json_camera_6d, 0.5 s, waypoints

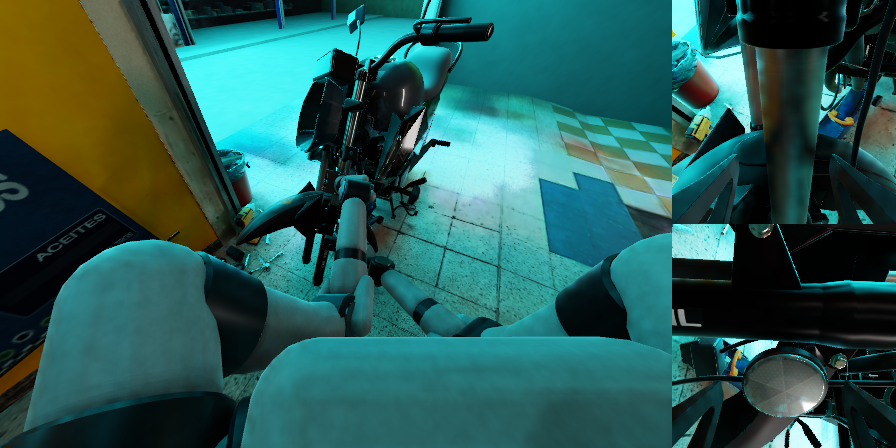R 30 24 809, -37 -40 83, 17 -91 -37, 78. L 9 -140 753, -14 -29 95, 97 16 20, 61. Base. Camera 1160, 0 -69 -73
{"right": {"position": [0.030, 0.024, 0.809], "rotation": [-0.911, -0.008, -0.413, 0.174, -0.915, -0.365], "gripper": 0.078}, "left": {"position": [0.009, -0.140, 0.753], "rotation": [0.209, -0.944, -0.254, 0.967, 0.162, 0.195], "gripper": 0.061}, "base": [0.000, 0.000, 0.000]}

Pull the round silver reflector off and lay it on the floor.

{"right": {"position": [0.024, 0.024, 0.816], "rotation": [-0.915, -0.015, -0.404, 0.175, -0.916, -0.361], "gripper": 0.078}, "left": {"position": [0.010, -0.143, 0.761], "rotation": [0.206, -0.945, -0.252, 0.968, 0.159, 0.197], "gripper": 0.062}, "base": [0.000, 0.000, 0.000]}
